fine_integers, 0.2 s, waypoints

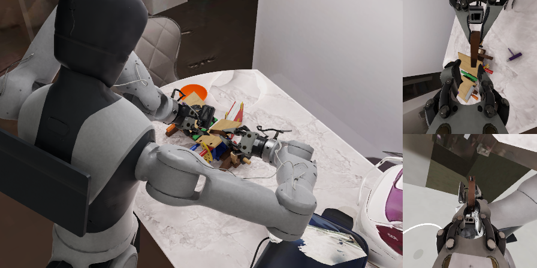R 364 -182 263, 0 100 -7, -83 -4 -56, 14. L 374 -122 256, 56 -55 -62, -79 -11 -61, 34. Camera -613 -669 1398, 60 35 -72, 50 -87 0
36387,-18240,26304,-14991,7890,7371,1445,37447,-12184,25607,-18718,20630,-13438,3376

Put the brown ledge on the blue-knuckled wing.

36387,-18240,26303,-14984,7875,7366,0,37214,-12614,24442,-18794,20679,-13432,3418
